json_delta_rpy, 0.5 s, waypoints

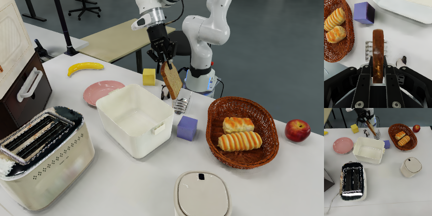R 359 21 179, 17 49 -86, 27 -86 -44, 19. Camera 1011 460 626, -62 -44 -65, -58 81 0

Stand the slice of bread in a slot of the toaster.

{"arm": {"position": {"x": 34.7, "y": -34.6, "z": 78.1}, "rotation": {"roll": -2.9, "pitch": -2.3, "yaw": -1.6}, "grip": 0.20}}
